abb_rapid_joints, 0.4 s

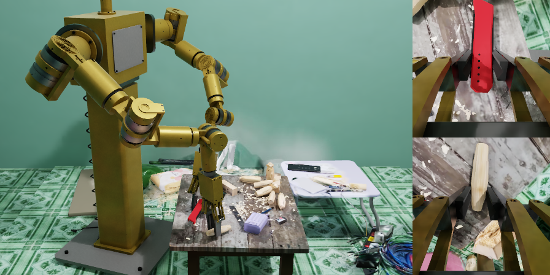R joints -39 68 28 -57 54 75 -11, 465 -231 322, 6 7 -100, 83 -56 1, 26. L joints 17 103 59 -34 21 -29 -125, 360 -108 318, 2 -43 -90, -100 -4 0, 30. Camera 930 -1618 1207, -32 88 -34, 94 34 0
T_ROB_R: MoveAbsJ [-38.7,67.8,27.8,-57.3,54.0,75.3,-11.0], vmax, fine, tool0;
T_ROB_R: g_MoveTo 26.0;
T_ROB_L: MoveAbsJ [16.9,103.0,59.0,-34.2,20.8,-29.3,-125.3], vmax, fine, tool0;
T_ROB_L: g_MoveTo 29.9;

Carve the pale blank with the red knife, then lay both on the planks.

T_ROB_R: MoveAbsJ [-39.0,67.9,28.0,-56.3,54.3,74.7,-12.1], vmax, fine, tool0;
T_ROB_R: g_MoveTo 0.0;
T_ROB_L: MoveAbsJ [18.3,103.1,58.9,-31.9,20.0,-30.2,-124.0], vmax, fine, tool0;
T_ROB_L: g_MoveTo 0.0;
